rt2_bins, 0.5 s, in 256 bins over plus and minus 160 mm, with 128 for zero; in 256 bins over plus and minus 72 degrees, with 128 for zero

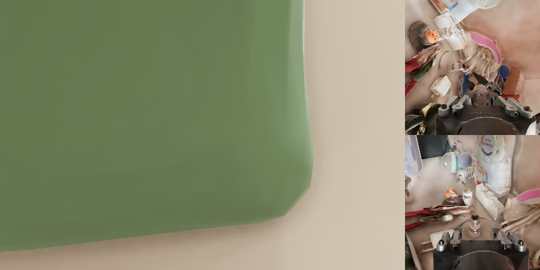R 516 -92 74, 44 69 -58, 84 -54 0, 47. L 419 9 165, 61 -65 -45, 17 -44 88, 26. Camera 428 245 1142, -1 -24 -97, -100 4 0

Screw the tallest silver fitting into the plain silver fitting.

0 129 130 126 128 128 129 141 128 129 129 128 128 129 255
